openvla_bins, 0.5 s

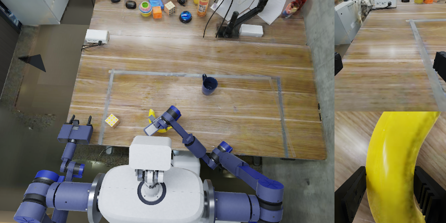R -69 72 1237, -18 6 98, 78 -59 18, 37. L -460 34 1189, 5 -77 63, 100 6 -1, 82. Camera 1247, 0 -30 -95

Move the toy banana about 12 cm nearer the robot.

128 137 138 128 128 129 0 128 128 128 128 128 128 255
